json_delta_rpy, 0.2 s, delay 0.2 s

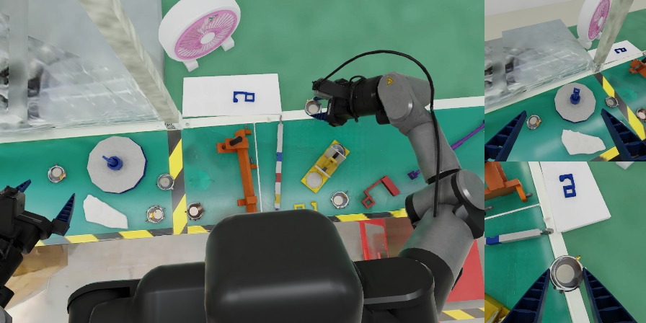R 446 -226 68, 16 55 -82, 96 -27 0, 43. L 248 418 250, 77 -30 -56, -37 -93 0, 101. Camera 129 3 1147, 17 -1 -99, -8 -100 0

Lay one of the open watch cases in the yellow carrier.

{"right": {"position": {"x": -7.4, "y": 14.6, "z": 1.3}, "rotation": {"roll": -4.0, "pitch": -3.3, "yaw": 11.9}, "grip": 0.00}}
